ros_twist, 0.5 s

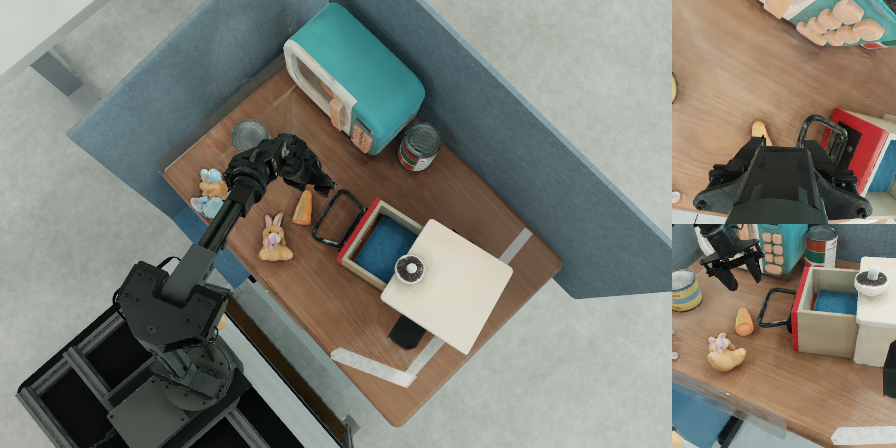R 321 109 80, 16 -22 -96, 51 -81 27, 36. Camera 213 -75 947, 11 13 -99, 76 -65 0

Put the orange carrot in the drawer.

twist: {linear: {x: -0.010, y: 0.006, z: -0.005}, angular: {x: -0.07, y: 0.01, z: 0.14}}
gripper: {position: 0.041}
